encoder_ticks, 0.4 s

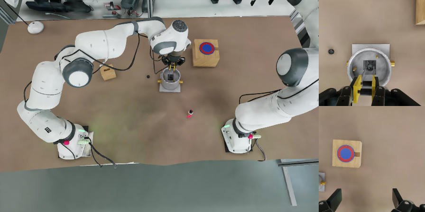R joints -1 -5 -3 -92 0 89 -5, 529 -558 509, 5 -1 -100, 3 -100 2, 87. L joints -43 44 -30 -70 25 109 -69, 371 -122 210, 6 1 -100, -7 -100 -1, 32. Camera -260 -12 1160, 36 -2 -93, -4 -100 1
2038,1988,2014,1000,2051,3062,1996,87,1555,2550,1710,1252,2335,3283,1268,32

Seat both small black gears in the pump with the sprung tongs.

2038,1988,2014,1000,2051,3062,1996,87,1557,2553,1714,1230,2336,3307,1257,0
